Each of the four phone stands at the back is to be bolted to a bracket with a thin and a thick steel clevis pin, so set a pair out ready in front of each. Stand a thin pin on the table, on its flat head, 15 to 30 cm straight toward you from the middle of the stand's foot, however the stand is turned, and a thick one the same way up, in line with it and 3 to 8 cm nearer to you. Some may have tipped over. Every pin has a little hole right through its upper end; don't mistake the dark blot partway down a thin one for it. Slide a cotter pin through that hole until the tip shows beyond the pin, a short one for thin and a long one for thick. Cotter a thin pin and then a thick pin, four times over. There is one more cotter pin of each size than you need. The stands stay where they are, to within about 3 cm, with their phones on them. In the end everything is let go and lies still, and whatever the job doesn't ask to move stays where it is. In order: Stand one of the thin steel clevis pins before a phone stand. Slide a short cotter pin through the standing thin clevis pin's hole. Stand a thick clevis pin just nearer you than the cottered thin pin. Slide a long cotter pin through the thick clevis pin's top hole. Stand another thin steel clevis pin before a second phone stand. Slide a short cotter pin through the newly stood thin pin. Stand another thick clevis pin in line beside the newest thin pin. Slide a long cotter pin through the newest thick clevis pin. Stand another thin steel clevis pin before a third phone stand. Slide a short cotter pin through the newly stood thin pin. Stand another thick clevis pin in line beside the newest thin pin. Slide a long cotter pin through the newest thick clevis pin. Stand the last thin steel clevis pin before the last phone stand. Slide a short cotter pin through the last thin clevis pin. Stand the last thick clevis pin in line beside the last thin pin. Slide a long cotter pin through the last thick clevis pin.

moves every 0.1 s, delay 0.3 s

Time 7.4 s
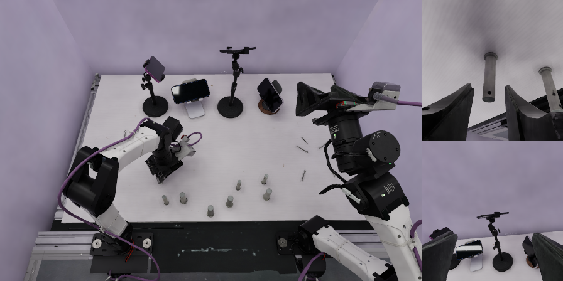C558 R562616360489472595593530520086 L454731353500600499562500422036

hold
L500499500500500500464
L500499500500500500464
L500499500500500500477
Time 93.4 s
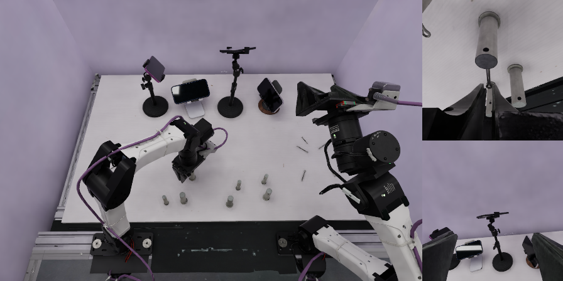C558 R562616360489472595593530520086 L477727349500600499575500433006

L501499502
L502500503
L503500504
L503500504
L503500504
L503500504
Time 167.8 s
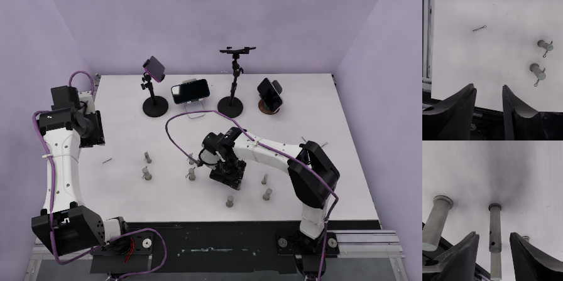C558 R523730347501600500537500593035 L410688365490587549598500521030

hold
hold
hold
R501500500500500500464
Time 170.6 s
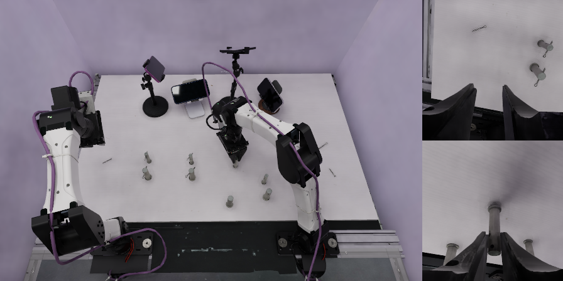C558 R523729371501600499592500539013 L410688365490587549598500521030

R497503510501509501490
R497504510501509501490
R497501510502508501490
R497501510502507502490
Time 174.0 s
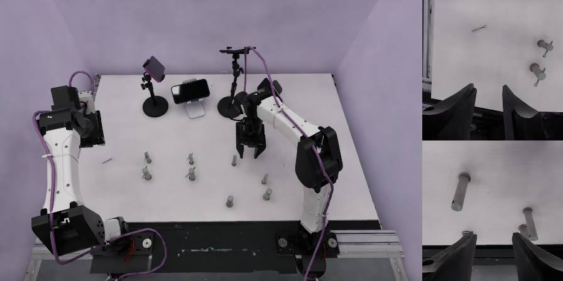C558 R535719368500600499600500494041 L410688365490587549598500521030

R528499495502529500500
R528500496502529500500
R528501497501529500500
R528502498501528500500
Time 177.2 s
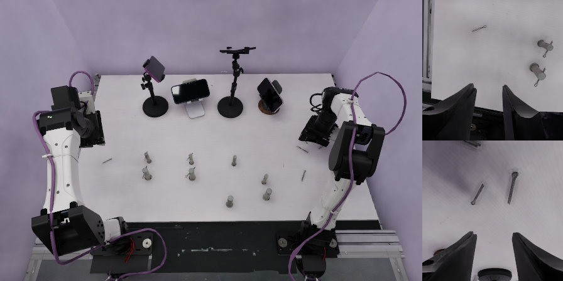C558 R592728395500600500442500418041 L410688365490587549598500521030

R501524496497507500500
R500524495496506500500
R501524495496504501500
R501520495497503501500
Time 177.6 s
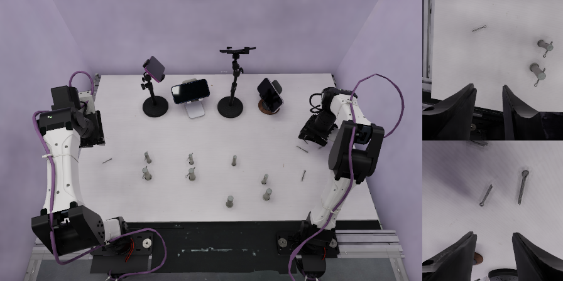C558 R593729397500600502437502422041 L410688365490587549598500521030

R500518493497502501500
R499515493497502501500
R498513493496502501500
R498512493496502501500
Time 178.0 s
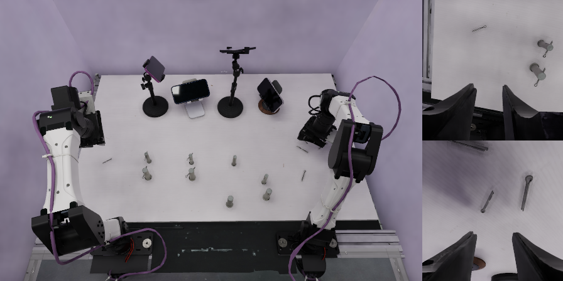C558 R593732398500600502436502423041 L410688365490587549598500521030

R498512493496502501500
R498512493497501501500
R499509494497501501500
R499504497
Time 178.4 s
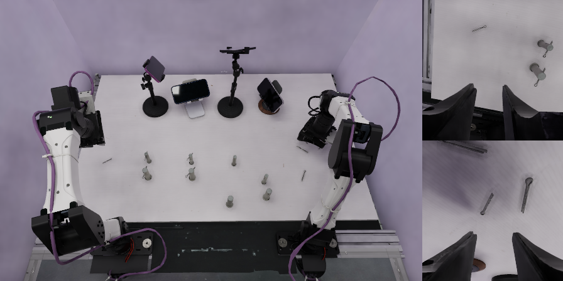C558 R593733398500600502435502424041 L410688365490587549598500521030

hold
R500498502
R500498502
R500498502
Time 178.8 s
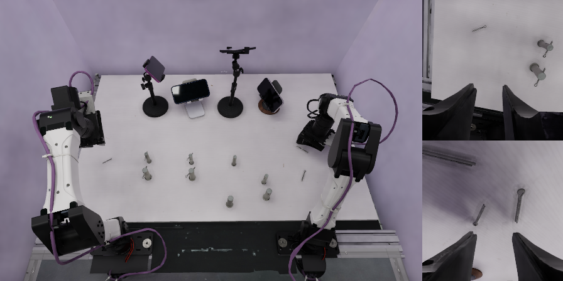C558 R592736396500600499435499424041 L410688365490587549598500521030

R500498502
R500498502
R500498502
R500498502
R500498502
R500498503
R501501509502500500496
R503503513502499500500
R503505514502498500500
R502507510
R501507506
R500505504
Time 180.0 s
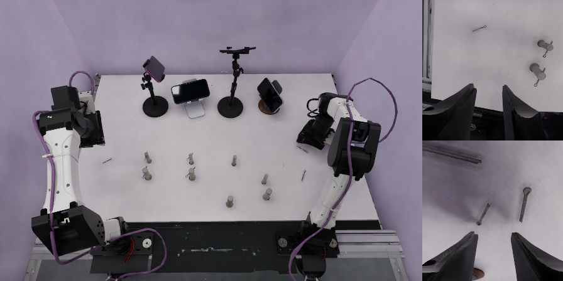C558 R593737397500600499435499424038 L410688365490587549598500521030

R499506503
R499508502
R499507500
R499509498
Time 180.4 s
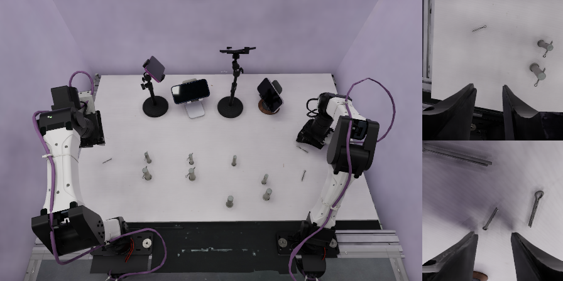C558 R593739399500600499435499424038 L410688365490587549598500521030

R499510497
R498510496
R498510494
R497509493498498500500
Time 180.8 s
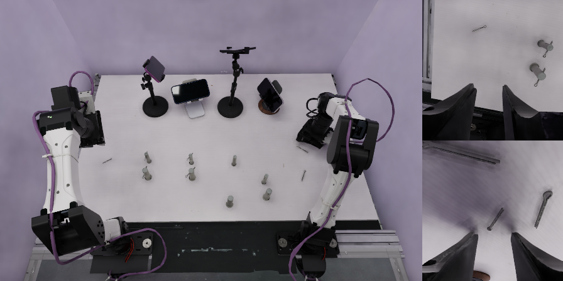C558 R594739401500600501435501424038 L410688365490587549598500521030

R497508493498498500500
R497508492498498500500
R499508492498498500500
R499507493
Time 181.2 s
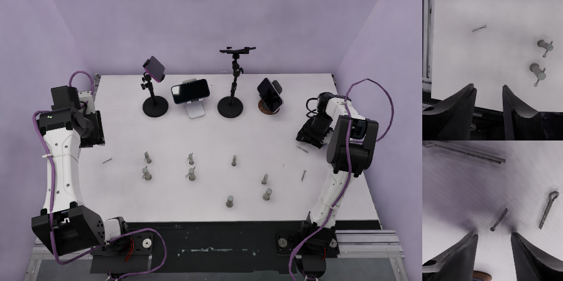C558 R594740401500600502435502424038 L410688365490587549598500521030

R499505494
R500505494
R500505495498498499500
R500505495498498499500
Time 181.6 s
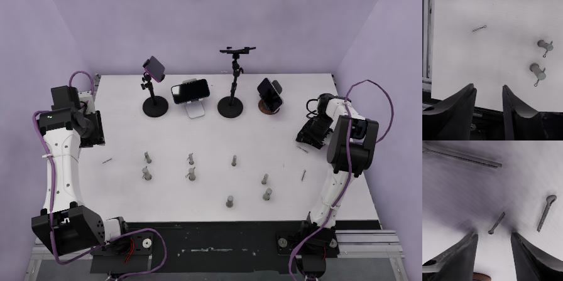C558 R594741401499600502435501424038 L410688365490587549598500521030

R500505494498498499500
R500505495498498499500
R500505495498498499500
R500505494497498499500
R500505495498498499500
R500505495498498499500
R500497494498498499500
R500489494498498499500
R501487492498498499500
R502485491
R503487488496497498500
R503489487495496498500
R503491490496496497500
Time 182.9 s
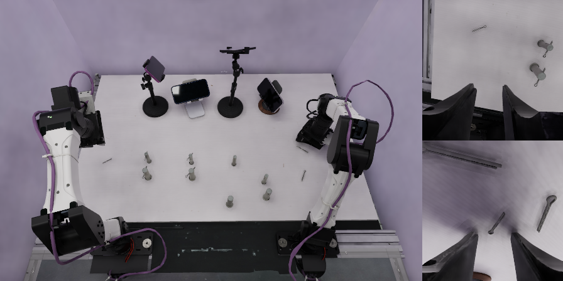C558 R594741401499600502434501424038 L410688365490587549598500521030

R503494491496496497500
R502495491497496497500
R503498491497496497500
R503501491497496497500
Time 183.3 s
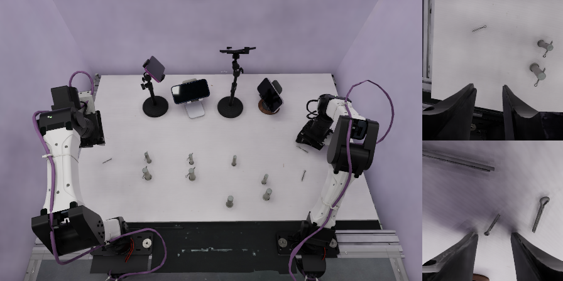C558 R593741400499600500434500424038 L410688365490587549598500521030

R504501491497496497500
R503501491497496497500
R503501491497496497500
R503501491497496497500
R503501491497496498500
R504501491497496498500
R503501491497497498500
R502501492497498498500
R502501492497498498500
R501501493497499498500
R502501494497499499500
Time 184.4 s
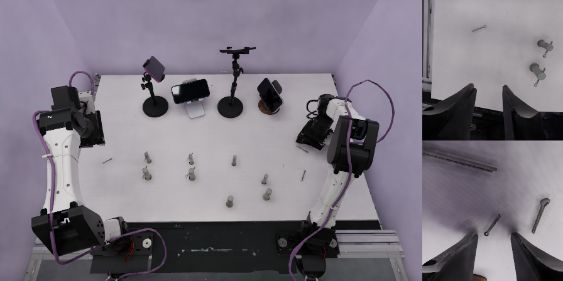C558 R594741399499600501436500423038 L410688365490587549598500521030

R502501494497500499500
R502501494497500499500
R501501495497500499500
R501501496
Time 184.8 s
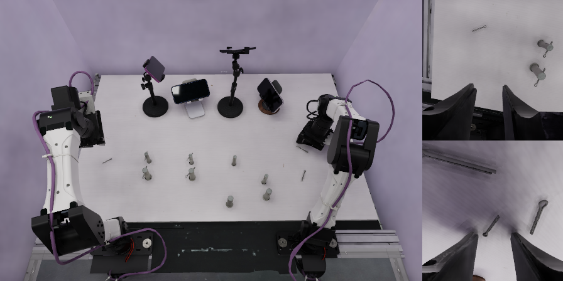C558 R594741399500600500437500422038 L410688365490587549598500521030

R501501496
R501501496
R501501496
R500501497
R500501497
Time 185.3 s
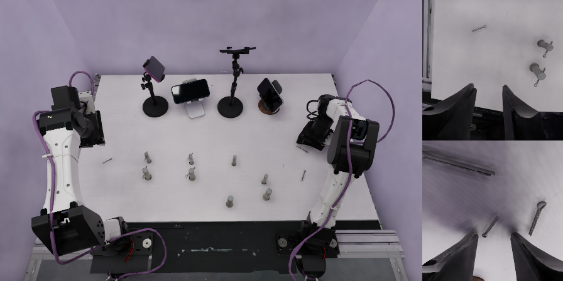C558 R594741398500600500438500422038 L410688365490587549598500521030

R500501497
R501501497
R501501497
R501501497
R500501497
R500501497
R500501497498500500462
R501501497498501500462
R500501498499501500475
R498501502
R498501502
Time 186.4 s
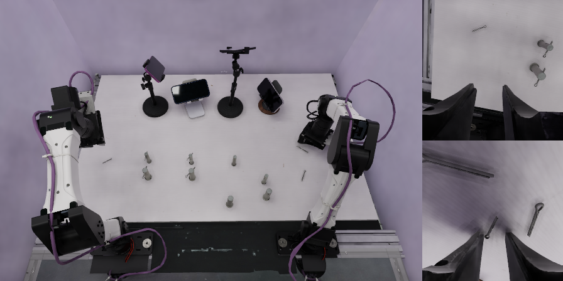C558 R594741397501600498438499422015 L410688365490587549598500521030

R499501502
R499501502
R499501502
R499501502
R499501502
R499501502
R499501502
R500501502
R500501502
R500501502
R499501502
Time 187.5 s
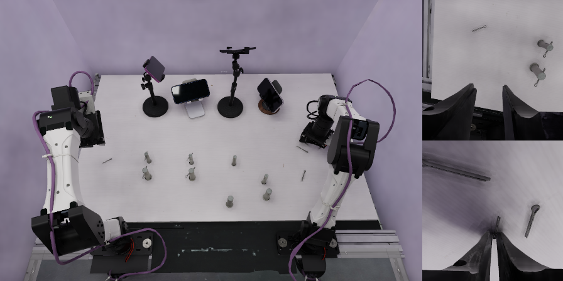C558 R594741397502600497437499422005 L410688365490587549598500521030

R499501502
R499501502
R500501502
R499491501500495501496
R498481500500490501496
R493474497501482501496
R488468495501476500496
R485464496504471500496
R482461500506469500496
R479459501508467500496
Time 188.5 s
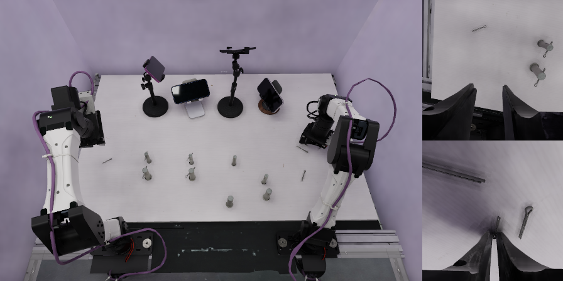C558 R594741395501600493442495419005 L410688365490587549598500521030

R477457502510466500496
R478457502511466500496
R479458502512466500496
R479462499511466500496
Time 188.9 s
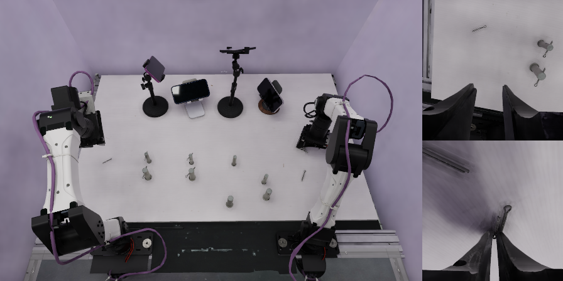C558 R589740390500599488463489408005 L410688365490587549598500521030

R479466497510467500496
R478470495509467500496
R478472493508467501496
R479473494508466501496
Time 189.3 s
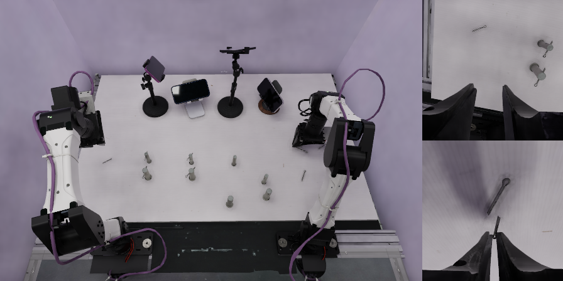C558 R584735389501600492490492401005 L410688365490587549598500521030

R480473494508466501496
R479474494508466501496
R479474494509467501496
R479474494509467501496
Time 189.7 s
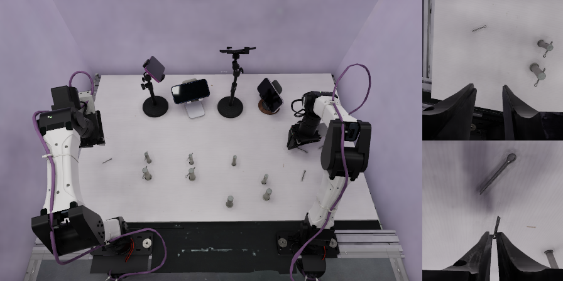C558 R578734385502600492517492402005 L410688365490587549598500521030

R480475495509467501496
R480475497509467502496
R480476496509467502496
R480477496509467502496
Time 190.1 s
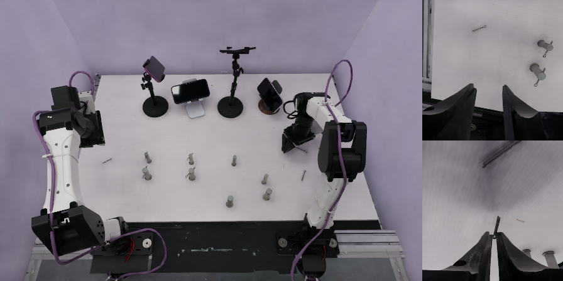C558 R572733382502600492543492410005 L410688365490587549598500521030

R480477496510467502496
R480477498510467502496
R480477498510467503496
R479478498510467503496
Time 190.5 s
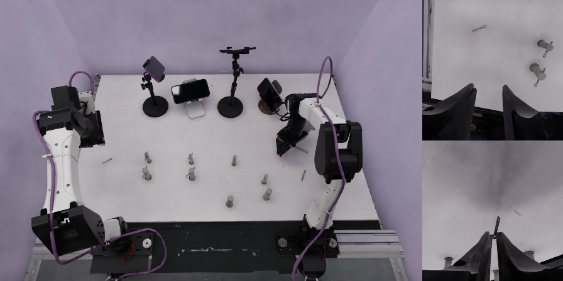C558 R567733378503600492566492425005 L410688365490587549598500521030

R479478498510467503496
R479478499510467503496
R478478500511467504496
R479479500511467504496
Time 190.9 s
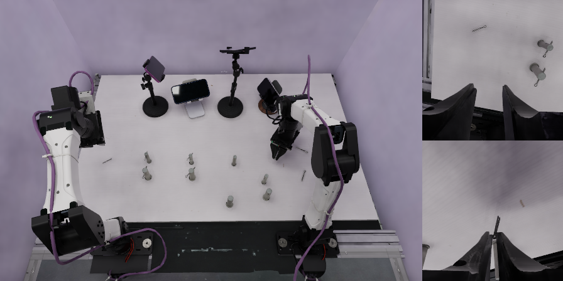C558 R562732373504600492586493449005 L410688365490587549598500521030

R478479500511467504496
R477479501511467504496
R476479502511467505496
R477480501510467505496
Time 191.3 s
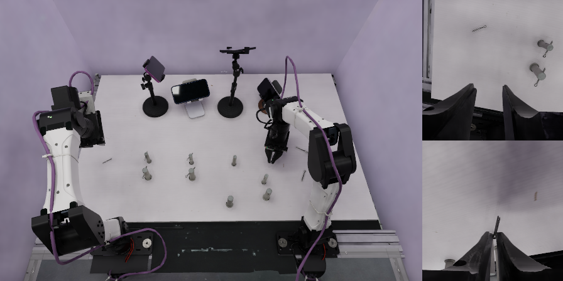C558 R557732370504600492596494472005 L410688365490587549598500521030

R477480501510468505496
R476480500510468505496
R474480499510468506496
R473480499510467506496
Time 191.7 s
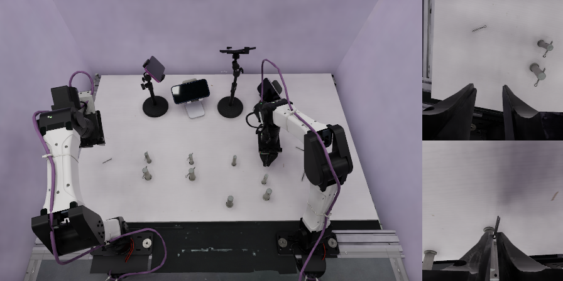C558 R551732367505600493600495502005 L410688365490587549598500521030

R472480499510467506496
R471480499510468506496
R471480499510468507496
R471480501510470507496
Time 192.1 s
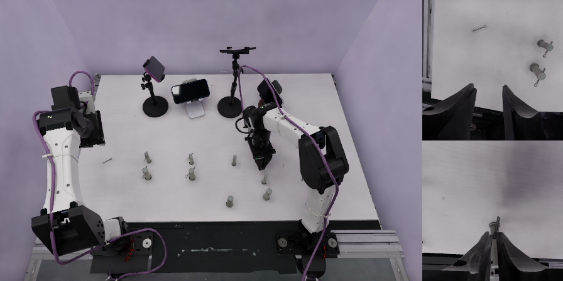C558 R546732363506600494596496526005 L410688365490587549598500521030

R472480504510473507496
R474480507509477507496
R478480510509482507496
R480480515509486507496
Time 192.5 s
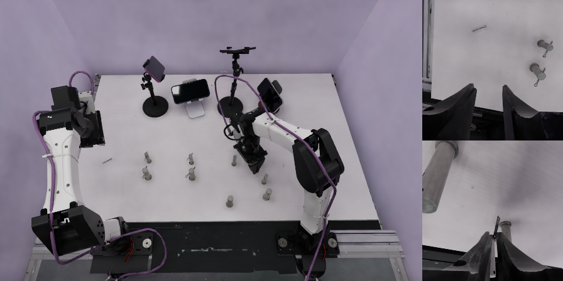C558 R539732360506600495586497551005 L410688365490587549598500521030

R480480518509489508496
R478480520509490508496
R477481520509490507496
R477483519508491507496
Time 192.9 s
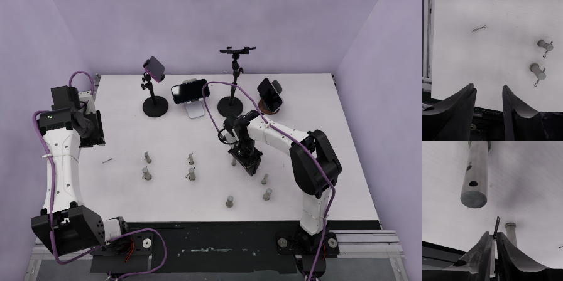C558 R537731358506600496579498562005 L410688365490587549598500521030

R479484517507491506496
R482483515507493506496
R484483513507494506496
R486482512506494506496
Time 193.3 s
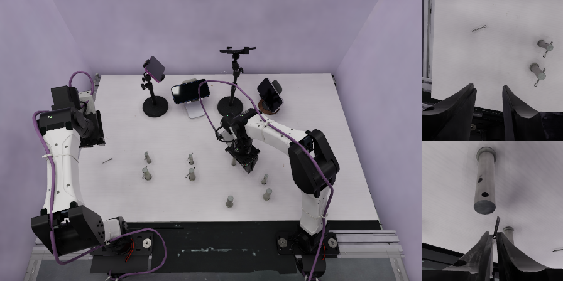C558 R534731361504600498576498565005 L410688365490587549598500521030

R486482512506495506496
R486483511506495506496
R486483511506495506496
R488485509506495505496
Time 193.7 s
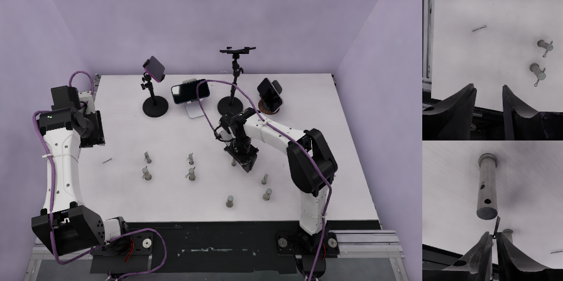C558 R533731361504600498575498566005 L410688365490587549598500521030

R491488506505497504496
R495491503503498503496
R497493503503500503496
R498493503503500503496
